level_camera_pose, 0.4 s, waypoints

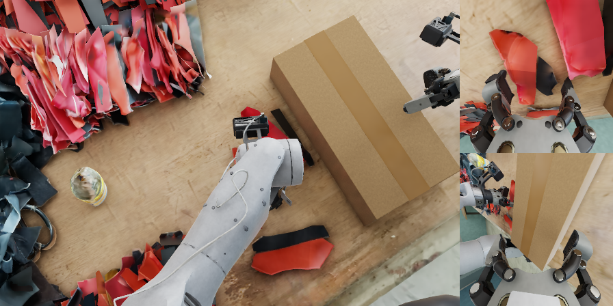R 342 959 360, -70 71 -7, 55 60 59, 119. L 64 1108 231, -1 100 9, 99 0 10, 98. Camera 1119, 0 97 26, 100 0 0
R586740340430571493555560559119 L516777308499600509599500510098

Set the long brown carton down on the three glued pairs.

R586740340430571493555560559121 L518761308502599514600497509100
